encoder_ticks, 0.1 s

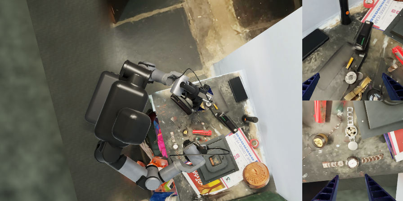R joints -78 -31 49 -77 -72 104 -64, 412 -84 146, -1 1 -100, 51 -86 -2, 44. L joints -7 10 8 -136 14 83 92, 435 237 163, 79 -9 -61, -11 -99 0, 103. Camera 139 120 2012, -2 0 -100, 93 36 -2
1156,1693,2609,1177,1233,3227,1316,44,1966,2157,2143,495,2210,2998,3089,103

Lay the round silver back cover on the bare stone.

1164,1694,2662,1196,1238,3170,1315,43,1966,2157,2143,495,2210,2998,3089,103
